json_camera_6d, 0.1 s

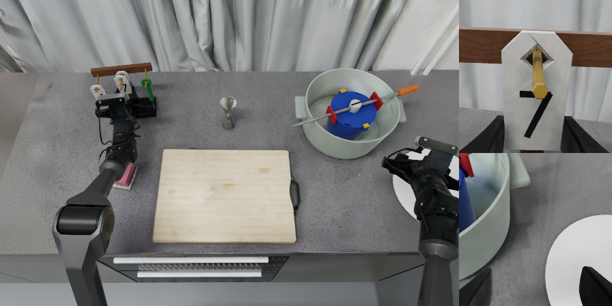R 442 19 783, 29 -35 89, 93 32 -18, 62. L -305 -181 964, -12 -83 54, 99 -11 5, 36. Camera 870, -1 -48 -87
{"right": {"position": [0.442, 0.019, 0.783], "rotation": [0.220, -0.881, -0.419, 0.931, 0.318, -0.179], "gripper": 0.062}, "left": {"position": [-0.305, -0.181, 0.964], "rotation": [-0.017, -0.543, -0.840, 0.992, -0.114, 0.054], "gripper": 0.036}}

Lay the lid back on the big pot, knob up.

{"right": {"position": [0.507, 0.063, 0.802], "rotation": [0.345, -0.858, -0.382, 0.853, 0.456, -0.253], "gripper": 0.062}, "left": {"position": [-0.302, -0.165, 0.959], "rotation": [-0.017, -0.550, -0.835, 0.992, -0.113, 0.055], "gripper": 0.031}}
